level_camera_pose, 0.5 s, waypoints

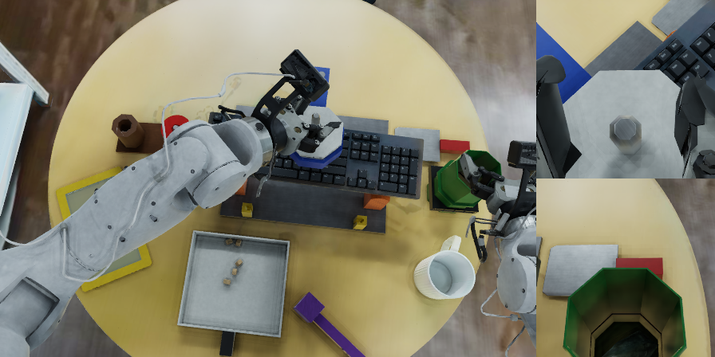R 398 695 269, 8 37 93, 100 0 -8, 114. L 89 647 329, 71 45 54, 61 -2 -79, 51. Camera 918, 0 95 31, 100 0 0
R600674317508537593600500492114 L522662332571545554561498421051

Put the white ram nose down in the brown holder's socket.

R600674317506537593600500493115 L523666333571545554561498421046
